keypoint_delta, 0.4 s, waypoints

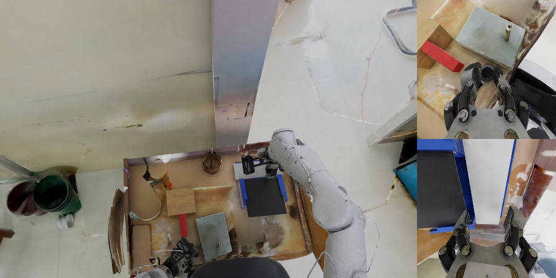R 235 1215 371, -12 99 -2, -12 1 99, 82. L -61 1238 45, 57 64 51, 67 0 -74, 25. Camera 1280, 0 93 38, 100 0 0

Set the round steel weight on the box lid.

R508448489499501513502500490 L505438511484500519517500481
